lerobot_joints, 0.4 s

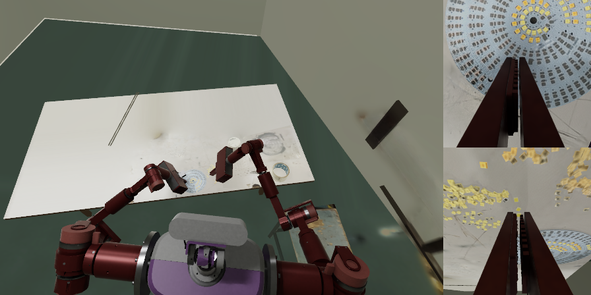R joints 147 -94 -121 -61 52 96 124, 513 47 25, -2 51 -86, -100 -6 -1, 1. L joints 58 72 -45 -111 -36 92 -5, 450 189 18, 28 -33 -90, -77 -64 0, 0. Camera -92 -26 1171, 56 3 -83, 10 -99 3
{"right_j1.pos": 146.6, "right_j2.pos": -93.5, "right_j3.pos": -120.6, "right_j4.pos": -60.7, "right_j5.pos": 52.0, "right_j6.pos": 95.8, "right_j7.pos": 123.6, "right_grip.pos": 2, "left_j1.pos": 58.1, "left_j2.pos": 72.2, "left_j3.pos": -45.2, "left_j4.pos": -110.6, "left_j5.pos": -36.3, "left_j6.pos": 91.9, "left_j7.pos": -5.5, "left_grip.pos": 0}

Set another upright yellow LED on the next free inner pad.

{"right_j1.pos": 147.7, "right_j2.pos": -94.1, "right_j3.pos": -121.1, "right_j4.pos": -59.7, "right_j5.pos": 52.9, "right_j6.pos": 96.5, "right_j7.pos": 121.6, "right_grip.pos": 0, "left_j1.pos": 58.1, "left_j2.pos": 72.2, "left_j3.pos": -45.2, "left_j4.pos": -110.6, "left_j5.pos": -36.3, "left_j6.pos": 91.9, "left_j7.pos": -5.5, "left_grip.pos": 0}
